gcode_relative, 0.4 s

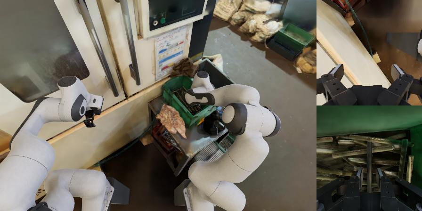R 585 -304 86, 0 0 -100, -86 -52 0, 25. L 331 304 314, 2 -1 -100, -100 0 -2, 85. Camera -84 -48 1138, 53 0 -85, 2 -100 1

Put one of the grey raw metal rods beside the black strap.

T1 G91 G1 X1.5 Y0.4 Z-1.2 A0.1 B-0.2 C0.0 S0.1
